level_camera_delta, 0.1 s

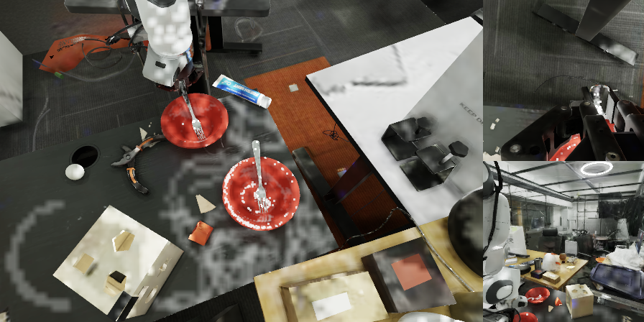R -166 572 516, -12 96 25, 91 0 42, 18. Camera 624, 0 89 45, 100 0 0

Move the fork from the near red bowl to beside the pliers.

R499497500500500500482
